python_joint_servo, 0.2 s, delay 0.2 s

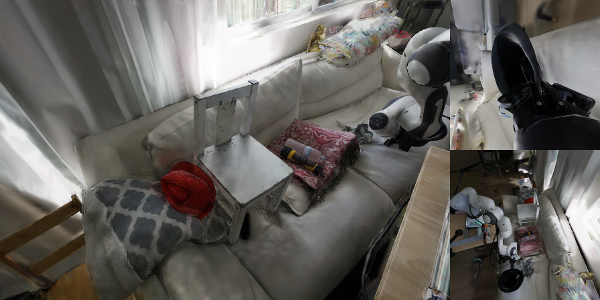R joints -37 87 -28 -78 -93 156 68, 235 -621 86, -28 -76 -59, 8 59 -80, 11. Camera 273 534 843, 53 -50 -69, -73 -68 -7
arm.servo_j([-0.639, 1.526, -0.488, -1.361, -1.615, 2.727, 1.184])
arm.gripper.move(0.011)

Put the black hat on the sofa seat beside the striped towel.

arm.servo_j([-0.719, 1.603, -0.436, -1.237, -1.619, 2.702, 1.134])
arm.gripper.move(0.000)
